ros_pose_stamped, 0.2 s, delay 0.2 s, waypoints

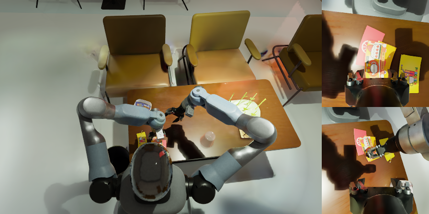R 431 -92 145, -5 50 -86, 23 85 48, 74. L 342 -18 23, -2 -1 -100, -22 97 0, 67. Camera -95 -15 1231, 50 -2 -87, -1 -100 2
right_pose: {position: {x: 0.4310, y: -0.0919, z: 0.1452}, orientation: {x: -0.106, y: -0.959, z: -0.257, w: 0.053}}
right_gripper: {position: 0.0735}
left_pose: {position: {x: 0.3417, y: -0.0176, z: 0.0233}, orientation: {x: 0.112, y: -0.994, z: 0.002, w: 0.009}}
left_gripper: {position: 0.0673}

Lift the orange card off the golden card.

right_pose: {position: {x: 0.4309, y: -0.0924, z: 0.1451}, orientation: {x: -0.107, y: -0.959, z: -0.256, w: 0.057}}
right_gripper: {position: 0.0744}
left_pose: {position: {x: 0.3415, y: -0.0177, z: 0.0150}, orientation: {x: 0.118, y: -0.993, z: 0.002, w: 0.008}}
left_gripper: {position: 0.0677}
